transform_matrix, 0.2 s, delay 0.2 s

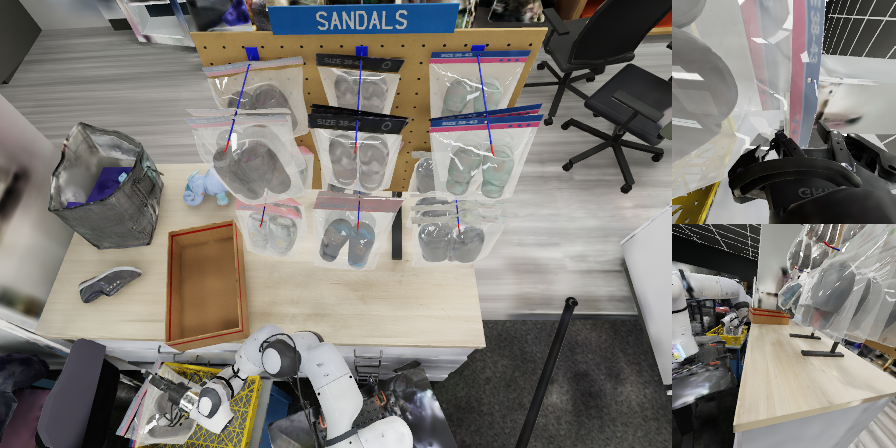R 499 638 -31, 75 66 4, -6 1 100, 60. Camera 10 -1 1447, 48 -12 -87, -35 -94 -6
matrix: -0.658 -0.056 0.751 0.499 0.752 0.006 0.659 0.638 -0.042 0.998 0.038 -0.031; gripper: 0.060

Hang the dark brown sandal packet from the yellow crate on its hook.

matrix: -0.650 -0.045 0.758 0.508 0.759 0.008 0.651 0.643 -0.035 0.999 0.029 -0.032; gripper: 0.021
